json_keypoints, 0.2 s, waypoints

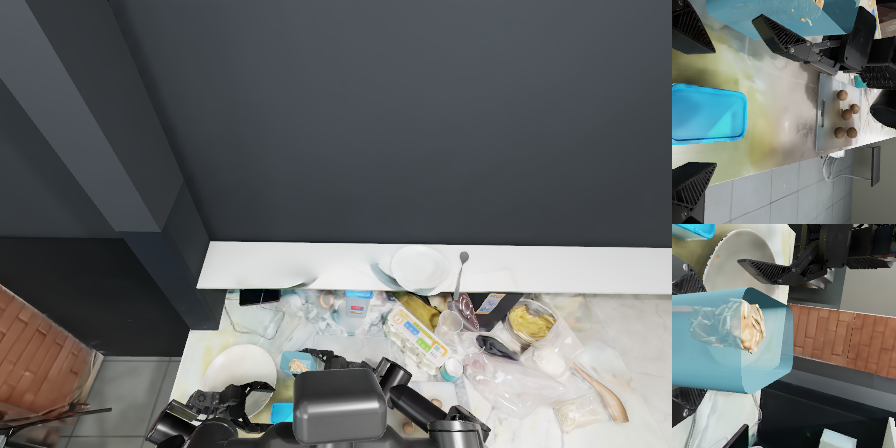R 331 115 95, 17 94 -29, 97 -12 19, 59. L 199 176 82, 6 -84 -54, -100 -7 0, 94. Camera -53 10 1303, 65 -2 -76, 0 -100 3
{"right": {"points": [310.4, 2.5, 130.5, 292.5, 120.0, 87.9, 369.3, 110.7, 102.8]}, "left": {"points": [192.0, 277.0, 146.9, 141.9, 172.4, 82.1, 255.5, 179.8, 82.3]}}

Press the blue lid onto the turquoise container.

{"right": {"points": [325.6, -3.9, 129.9, 312.0, 112.6, 98.5, 349.8, 111.5, 100.7]}, "left": {"points": [190.8, 273.3, 136.4, 133.7, 172.1, 72.2, 247.4, 171.1, 73.2]}}
